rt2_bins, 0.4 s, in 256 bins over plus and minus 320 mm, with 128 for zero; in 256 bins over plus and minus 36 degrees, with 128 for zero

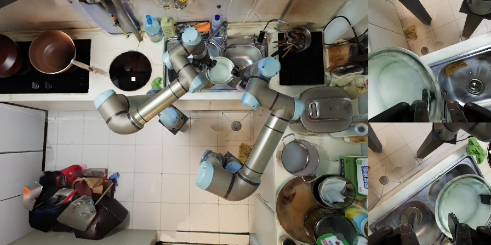R 375 65 446, -3 27 -96, -8 96 27, 50. L 348 238 376, 9 -25 -96, -33 91 -26, 21. Camera 18 -5 1530, 1 12 -99, 65 -76 -9

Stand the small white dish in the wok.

0 129 102 149 127 128 128 1 128 128 128 128 128 128 254
